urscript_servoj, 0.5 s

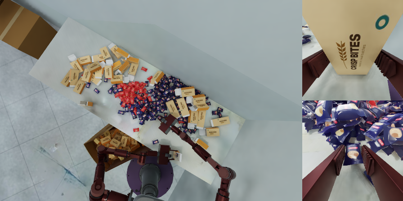R joints 16 88 135 66 8 4 -88, 596 106 39, 27 66 -70, 92 -38 -1, 29. L joints 34 70 -10 -109 -33 21 -4, 323 -116 56, 16 -95 -28, -99 -17 1, 67. Camera 585 188 1441, 10 3 -99, 29 -96 0
servoj([0.2840, 1.5437, 2.3527, 1.1553, 0.1394, 0.0748, -1.5279]) # right
rq_move(175) # right
servoj([0.5860, 1.2232, -0.1759, -1.8975, -0.5793, 0.3689, -0.0749]) # left
rq_move(70) # left

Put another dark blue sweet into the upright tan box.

servoj([0.3306, 1.5481, 2.3354, 1.1686, 0.1614, 0.0943, -1.5069]) # right
rq_move(187) # right
rq_move(79) # left
